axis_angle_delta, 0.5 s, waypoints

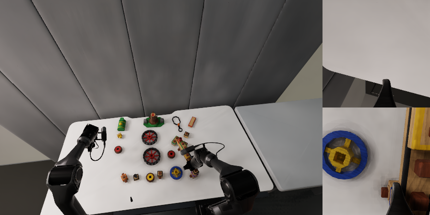R 243 -240 81, 14 5 -99, 31 -95 0, 31. L 419 367 166, 23 40 -89, -95 -10 -29, 44. Camera -75 -47 1007, 65 -4 -76, -9 -100 -3

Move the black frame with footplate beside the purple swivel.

right position: -0.2 0.0 -0.4; rotation: -0.17 0.96 -0.21 1.2; gripper: 0.0
left gripper: 4.5
